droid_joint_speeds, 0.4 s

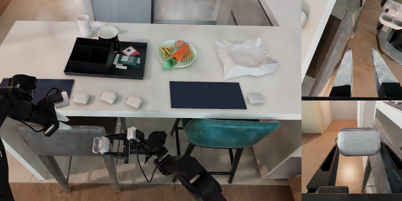R joints 42 165 -101 -73 52 10, 367 176 0, -8 99 10, 100 8 0, 59. L joints 10 125 -107 63 -33 66, 402 310 81, 28 -51 -81, -88 -48 0, 28. Camera 5 15 751, 61 2 -79, 6 -100 2

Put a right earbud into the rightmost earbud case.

[0.00, 0.00, 0.00, 0.00, 0.00, 0.00, 0.81, 0.32, -0.08, 0.36, -0.61, -0.12, -0.39, 0.65]
